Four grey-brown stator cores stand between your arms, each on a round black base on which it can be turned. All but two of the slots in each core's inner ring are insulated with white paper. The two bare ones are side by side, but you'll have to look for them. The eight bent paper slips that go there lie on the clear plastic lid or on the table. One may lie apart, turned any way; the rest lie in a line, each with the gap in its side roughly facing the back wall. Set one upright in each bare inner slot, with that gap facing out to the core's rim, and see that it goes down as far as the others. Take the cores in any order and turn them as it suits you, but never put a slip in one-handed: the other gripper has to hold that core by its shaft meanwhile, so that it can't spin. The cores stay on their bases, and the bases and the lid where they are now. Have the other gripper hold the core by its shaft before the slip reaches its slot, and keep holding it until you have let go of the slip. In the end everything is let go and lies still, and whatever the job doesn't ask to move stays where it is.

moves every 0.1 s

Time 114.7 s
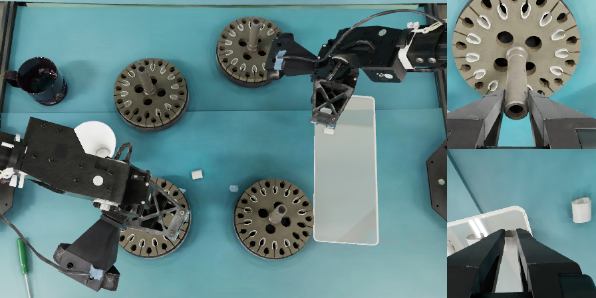C574 R556695331508600505530493595008 L475672276499600501411499545016

R474483487512490518493
R469482485511489519493
R465481483510488519493
R462481481509488519493
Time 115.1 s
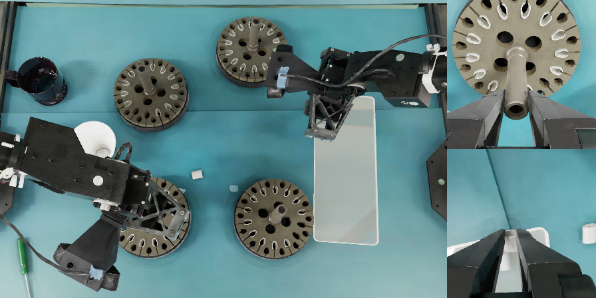C574 R547691326486598517521486597008 L475672276499600501411499545016

R460481479507488519493
R459482479506489518493
R468485483504492514493
R468485483503492514493
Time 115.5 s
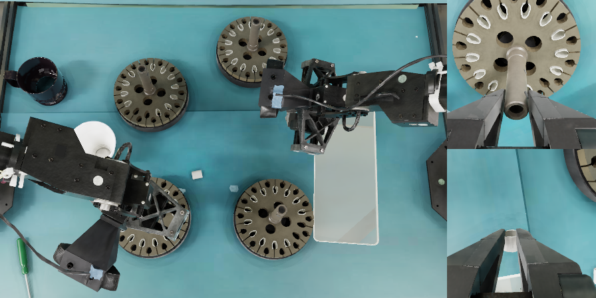C574 R535687321467592521513483598008 L475672276499600501411499545016

R465484481503491515493
R466485481502491514493
R463485479502491514493
R460485478501491515493
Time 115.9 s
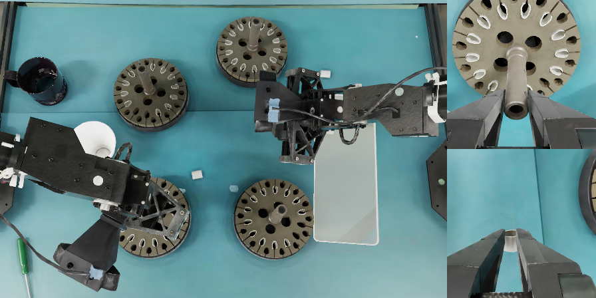C574 R526684315452586519507482598008 L475672276499600501411499545016

R458484478501491515493
R456483477500491515493
R455483477499491515493
R454483476498491516493
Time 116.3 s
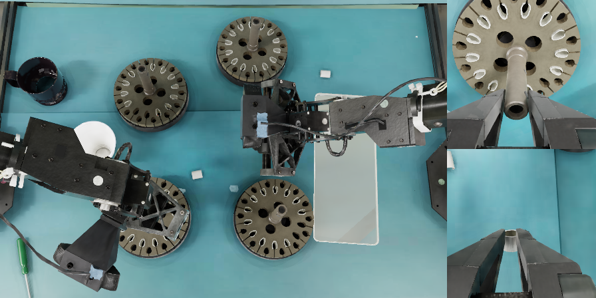C574 R513681309439578514501483599008 L475672276499600501411499545016

R454482476498492516493
R453482475497492516493
R454483475497492516493
R455483474496490516493
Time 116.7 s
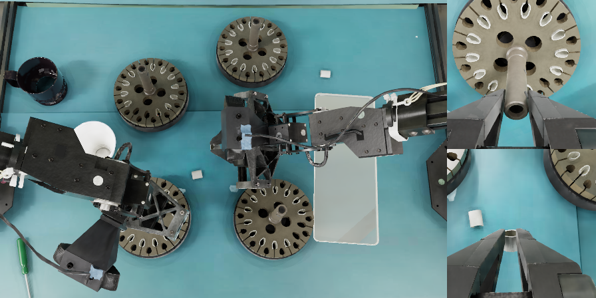C574 R500679303426567506497487599008 L475672276499600501411499545016

R454483475496489516493
R458484475497489514493
R458483474496489515493
R457484472494489517493
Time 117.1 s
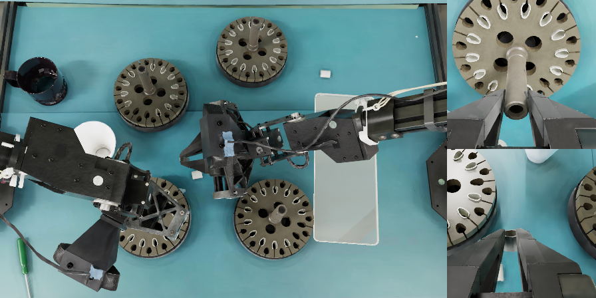C574 R487677296417556495488491599008 L475672276499600501411499545016

R463485476494491515493
R466486478493491514493
R467486478492491514493
R471487481493491513493
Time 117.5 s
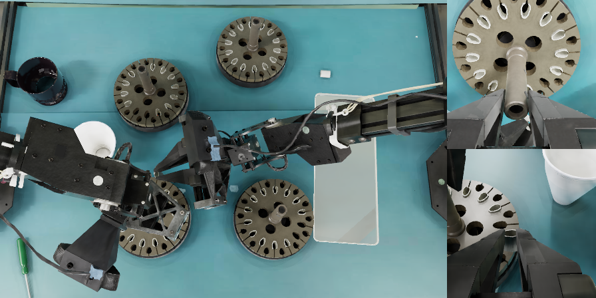C574 R477678290412544482479498598008 L475672276499600501411499545016

R475490485494493511493
R479492488496494509493
R483492491497496507493
R487491495498498506493
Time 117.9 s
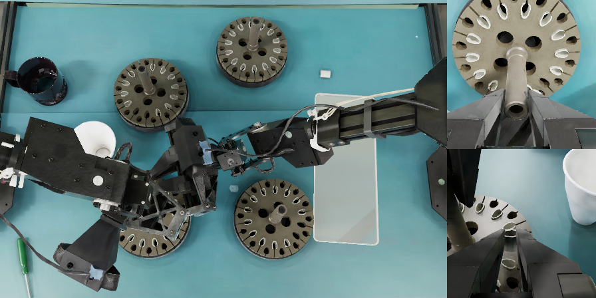C574 R473680286411538475473501596008 L475672276499600501411499545016

R491493497499499505493
R492493498499499505493
R492493499500500504493
R492492499500500504493
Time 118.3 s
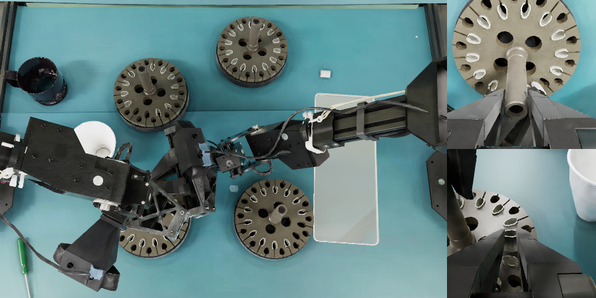C574 R472683286411537474473502596008 L475672276499600501411499545016

R492493500500500504493
R493490499500500504493
R494490499500500504493
R494490499500499504493
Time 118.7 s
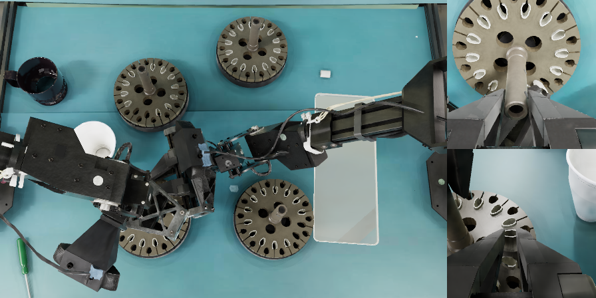C574 R472683286410536474473502596008 L475672276499600501410499545016

R494490499500499503493
R494490499
R494490499
R495490499
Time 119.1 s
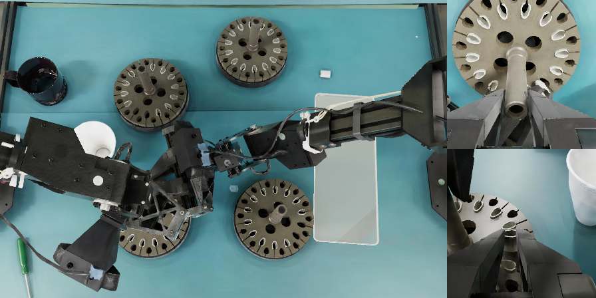C574 R471682286410535474472501596008 L475672276499600501410499545016

R496492500
R498494499
R498495499
R499496499
R500496498
R500497499
R500497500
R500498499
hold
R500498499
R500498500
R500498501
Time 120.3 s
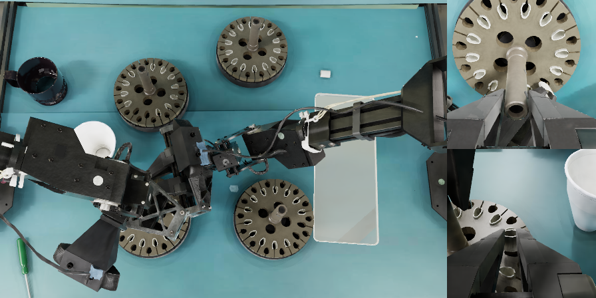C574 R470681286410534474472501596008 L475672276499600501410499545016

hold
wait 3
R500504501
R501506502
R501507502
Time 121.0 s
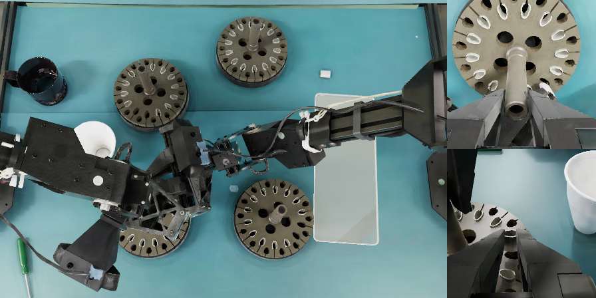C574 R470680286409533473472501596008 L475672276499600501410499545016

R501509502
R501511502
R501511501
R501512502
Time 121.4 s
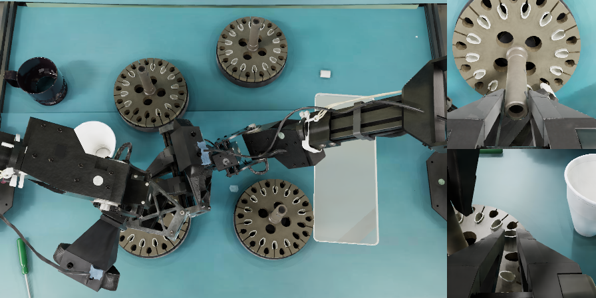C574 R470680286409532473472501596008 L475672276499600501410499545016

R502513502
R502513501
R502512501
R502513502
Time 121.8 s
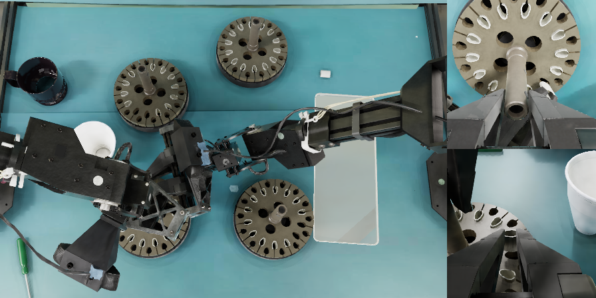C574 R470681286409533473472501596008 L475672276499600501410499545016

R501510502
R501505502
R500502501
hold
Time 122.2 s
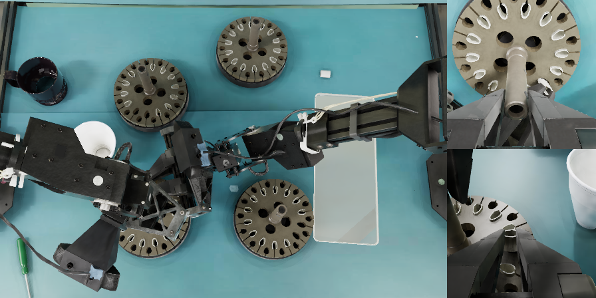C574 R470683286410534473472501596008 L475672276499600501410499545016

hold
hold
hold
hold
R500499501
R500499502
R500501501
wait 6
R500501500
hold
R500501500
hold
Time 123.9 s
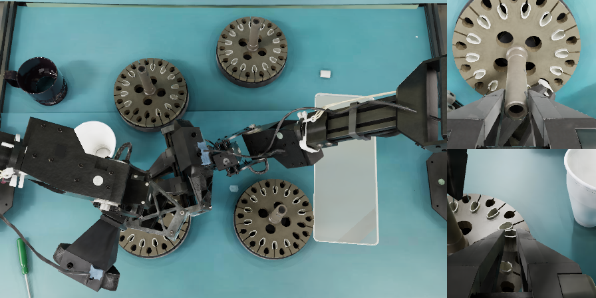C574 R470683286410534473472501596008 L475672276499600501410499545016

hold
R499501499
R499502499
R499502500
R500502499
R499502499
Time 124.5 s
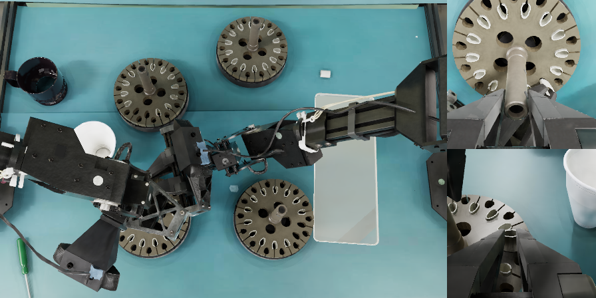C574 R470683286410534473472501596008 L475672276499600501410499545016

R500503499
R501504499
R501501499
R501501500
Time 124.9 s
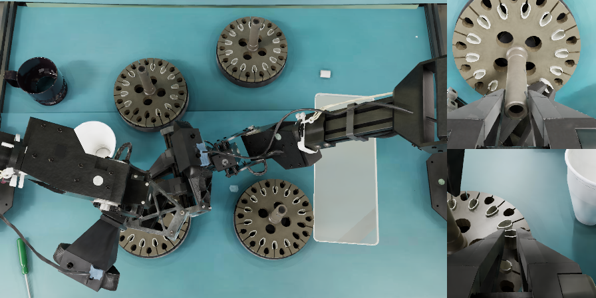C574 R470684286410534474472501596008 L475672276499600501411499545016

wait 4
R500500499500500500514
R501501499500500500514
R501500500500500500511
hold
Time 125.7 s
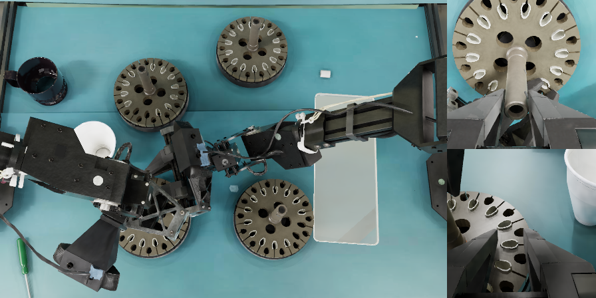C574 R470684286410534474472501596020 L475672276499600501411499545016

hold
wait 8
R508494503504503497500 L500500500500500500522
R517490506507506493500 L500500500500500500522
R530477511510509489500 L501485499498498496517
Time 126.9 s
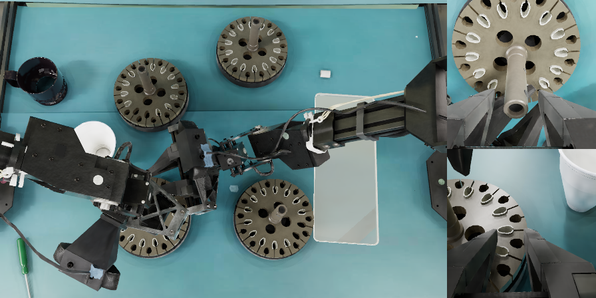C574 R475684289411541480477497597021 L475672276500600500410500544036

R539467513512510488500 L502470498497496492500
R545458514511510489500 L505454498494492488500
R548456513510509489500 L509445497493490485500
R550458515508509490500 L515442497491488485500
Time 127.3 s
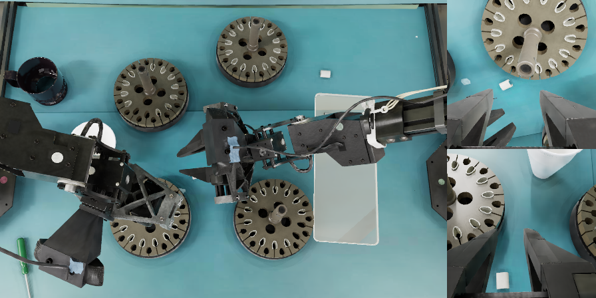C574 R491671295417556497488487598021 L477656276515599495408515535037

R551460516507509491500 L520443496490488486500
R552463517506509492500 L528448496489486488500
R552464517505508492500 L534453496488485491500
R546471515502507492500 L536467496489486495500
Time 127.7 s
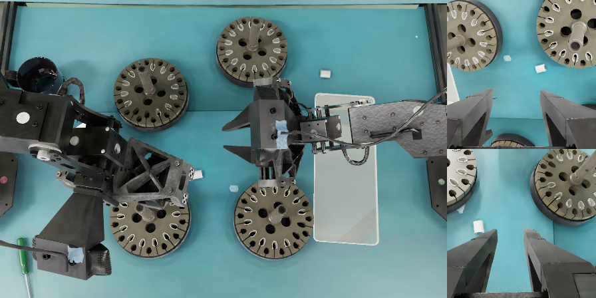C574 R509658301423563511496478598021 L486639276529595487406531516037

R541479513499508493500 L536483496490488499500
R537484514499508494500 L535490496491489500500
R525490510500505496500 L525494496493493501500
R526493512500506494500 L526500496494493502500
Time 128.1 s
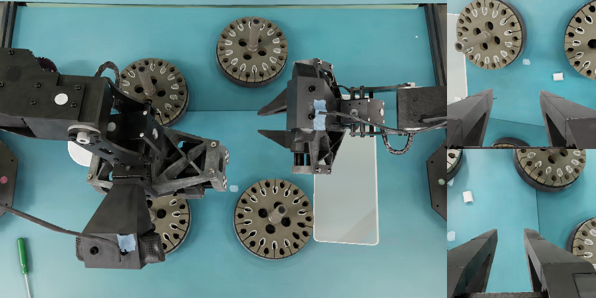C574 R521652305428567516502479598021 L495635275531593482405532502037

R531495514500506492500 L531505496493492503500
R537494517499507490500 L536509495491491504500
R526497512499506493500 L526506496493493503500
R525503511498506491500 L527510497493493504500
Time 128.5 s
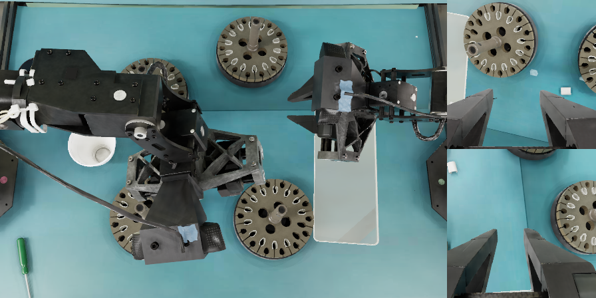C574 R531649310435573521508479598021 L505638275528593478404527491037

R528509511497506488500 L532515495492492505500
R531510514497507486500 L535519496492491506500
R528514512496506485500 L534520497492490506500
R524517510495505485500 L533522496491490506500
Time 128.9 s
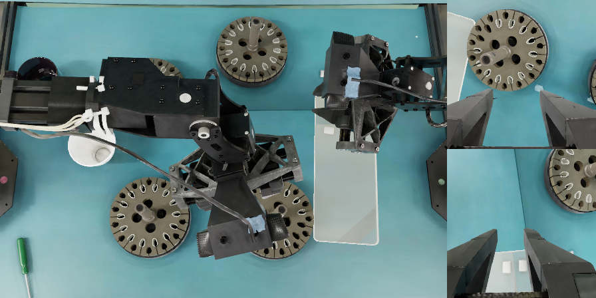C574 R542652313449583522511482598021 L516646274523593473404518478037

R520518508495505485500 L531522496491491506500
R517522508494505484500 L530523496490491507500
R515524507493504482500 L529525496490490508500
R509519506495503486500 L523520495492491506500
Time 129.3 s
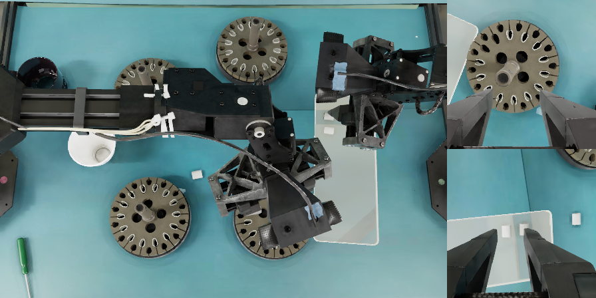C574 R549660315467593518513486598021 L525656274517592466406505465037

R507521506494503485500 L517515496494494504500
R507525506492503482500 L514513496495496503500
R508531506491503480500 L509508496496497501500
R507533505490504479500 L506500497497498499500
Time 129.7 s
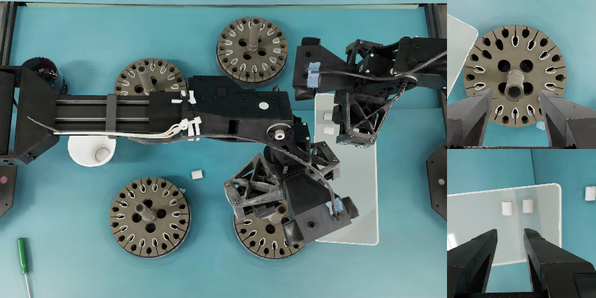C574 R554670316488599509515492599021 L529662273515592463408499461037

R505534504491503481500 L504496498
R502530503493502485500 L503495498
R501525503495501489500 L502496497
R500521502496500491500 L502496497
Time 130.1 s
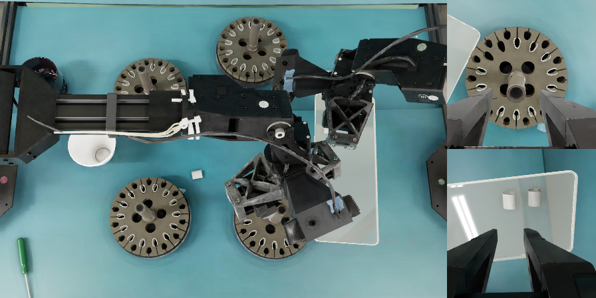C574 R556680317506600501516498599021 L529662273515591462408499460037

R499514503498500494500 L502497498
R499512503498500495500 L502497499
R498510502498500496500 L501497499
R498510502498501496500
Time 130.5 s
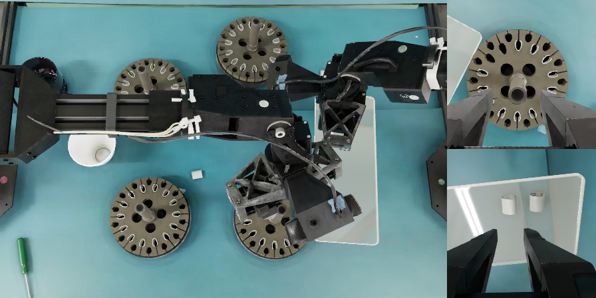C574 R556684317511599499516499599021 L529661273516591461408499460037

R498509502499501496500 L500498498
R498509502499500496500
R499508502499500496500
R498508502499500497500
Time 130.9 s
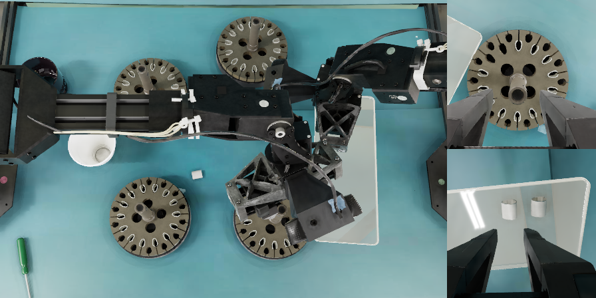C574 R557687317515599498516500599021 L530661273516591461408499460037

R498505503
R498502502
R497501503
R497501503
R497501503
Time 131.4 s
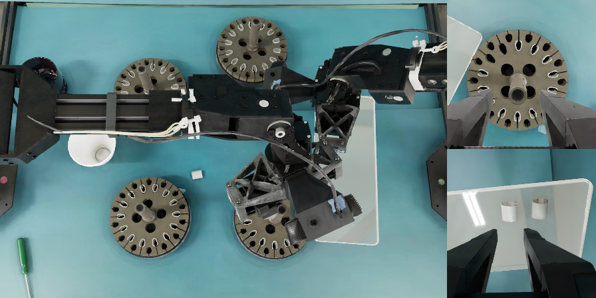C574 R557688317516599497516500599021 L530661273516591461408499460037

R497500502
hold
hold
hold
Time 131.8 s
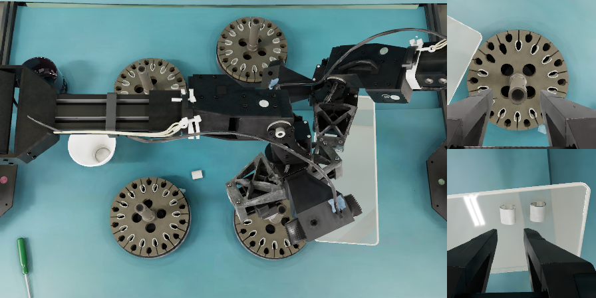C574 R556688317516599497516500599021 L530661273516591461408499460037

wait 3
R500507499 L500508500
R500512499 L501514499
R501514497 L499518499
R502512496 L498520500
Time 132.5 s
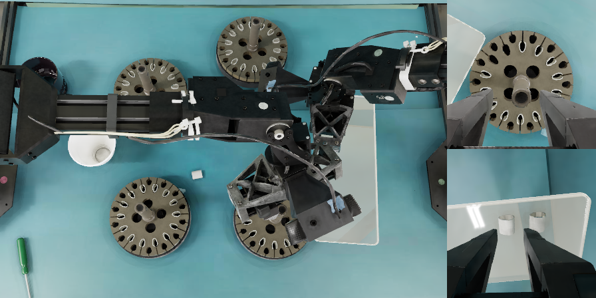C574 R555691318515599498516500599021 L530663273518591462409501459037

R503511496 L497519498
R505509496 L497517498
R505509496 L497516499
R505510495 L498516499
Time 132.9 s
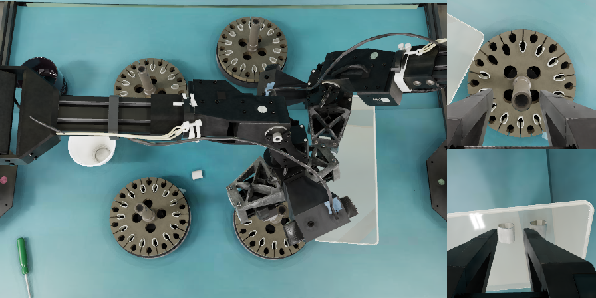C574 R555693318515599498517500599021 L530666273518590462409501459037

R505511495 L497518499
R505511496 L497518499
R506508496 L497515499
R505505496 L497512499
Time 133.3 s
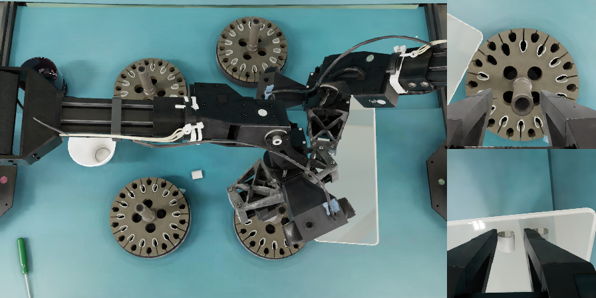C574 R555696318515599498517500599021 L531669273518590462409501459037

R506504495 L497509498
R506503495 L496509498
R506503496 L496509499
R506503496 L497509498
R504502497 L498507499
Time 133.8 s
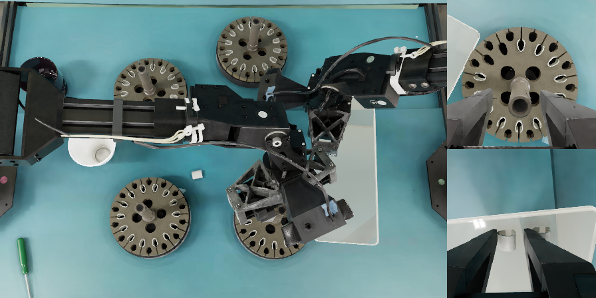C574 R555696318516599497517500599021 L530670273517591461409500459037

R502502497499500499479 L498504499501501501463
R502501497499500499479 L499502500500500501463
R502501499500500499491 L499501500500500501477
R501501500500500499494 L500501501500500501485
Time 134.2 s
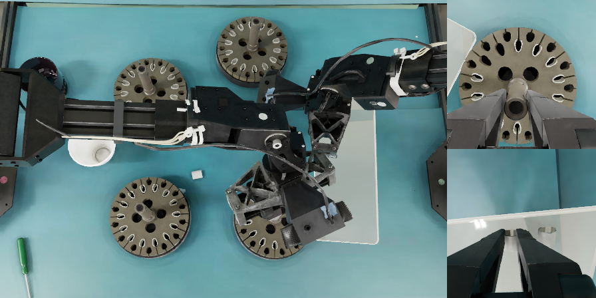C574 R555696317516599497517500599008 L530671272516591461408500460015

R502501500500500499494 L500501501500500500485
R502501500500500499494 L501500500500500500485
L500501501
R502501499
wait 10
R500498499501501505493 L501500500500492500490
R499496498502503511493 L501501501500484500490
R496491496503503517493 L501500502501479500490
R494488496504504521493 L501501502501478500490
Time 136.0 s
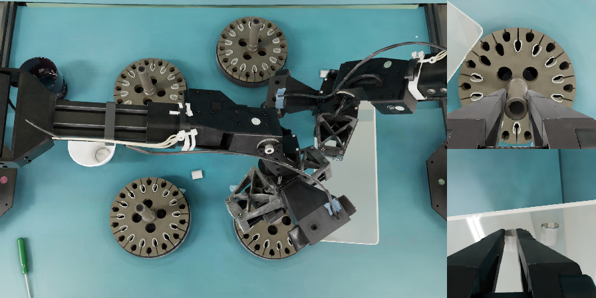C574 R556695316504600500518500598008 L530671272523591465417499444015

R491485494505503523493 L501500502501479499490
R487482494505503525493 L501501502501479499490
R486482490505502524493 L501501503501478500490
R484482488505501524493 L500501502501478500490
